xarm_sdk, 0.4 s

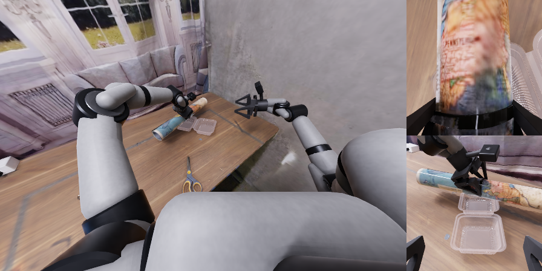R 580 -119 213, 24 95 -19, 97 -24 0, 89. L 677 169 100, 58 -8 -81, -54 -78 -31, 59. Base. Camera 63 58 521, 70 0 -71, 0 -100 1
right.set_servo_cartesian([580.1, -118.6, 212.9, 179.3, -79.0, 76.6])
right.set_gripper_position(844)
left.set_servo_cartesian([676.6, 169.2, 99.7, -159.1, -29.8, -45.2])
left.set_gripper_position(559)
base.move(0.0, 0.0, 0.0)

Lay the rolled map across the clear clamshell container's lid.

right.set_servo_cartesian([579.6, -119.4, 209.0, 181.2, -79.0, 74.6])
left.set_servo_cartesian([676.5, 169.5, 88.3, -159.1, -29.6, -45.1])
left.set_gripper_position(503)
